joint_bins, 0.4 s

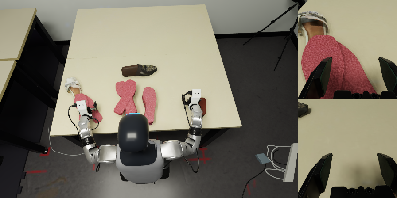R joints -21 -36 -29 -10 30 57 15, 354 -306 97, 90 -1 -44, -2 -100 -3, 69. L joints -15 37 27 -5 -26 39 -14, 352 319 58, 93 6 -36, 7 -100 1, 71. Camera -139 -43 1031, 46 -1 -89, -5 -100 -1

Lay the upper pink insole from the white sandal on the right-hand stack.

158 114 97 115 139 152 137 213 154 132 146 121 122 131 117 218
